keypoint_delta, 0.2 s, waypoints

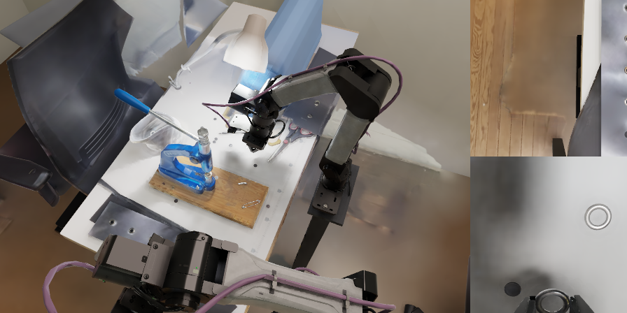R 58 923 650, -11 99 4, 43 1 90, 16. L -163 654 169, -45 87 18, 37 0 93, 90. Camera 977, 0 83 55, 100 0 0

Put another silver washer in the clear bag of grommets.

R456451487457488500455495490 L500500500
